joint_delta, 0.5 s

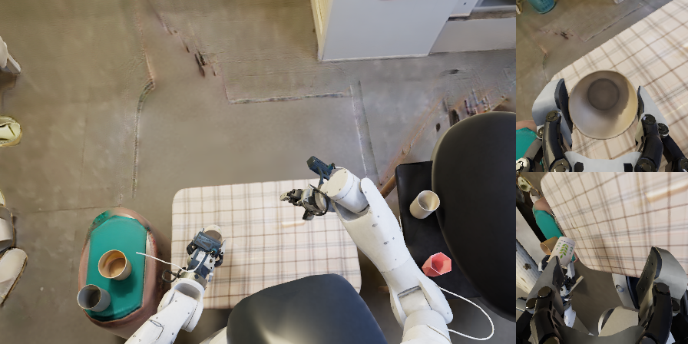R joints -61 -64 60 -95 -27 56 78, 462 -81 225, 22 48 -85, -34 -78 -53, 82. L joints 100 -53 -49 -101 77 19 -3, 402 160 158, 88 -33 -35, -43 -86 -26, 71. Camera 58 41 1375, 41 -2 -91, -7 -100 -1

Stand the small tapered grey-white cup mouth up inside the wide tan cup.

R512516476501548509467501 L548578439456411472478499
